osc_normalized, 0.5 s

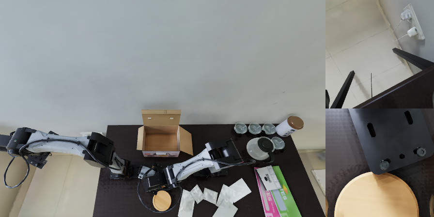R -38 103 45, 17 45 -88, 95 -32 2, 97. L 65 543 255, 21 20 -96, 89 -45 10, 98. Camera -162 47 1001, 50 -2 -86, -3 -100 1

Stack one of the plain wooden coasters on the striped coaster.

[0.000, -0.001, -0.117, 0.000, 0.000, 0.000, -1.00, 0.000, 0.000, 0.000, 0.000, 0.000, 0.000, -1.00]
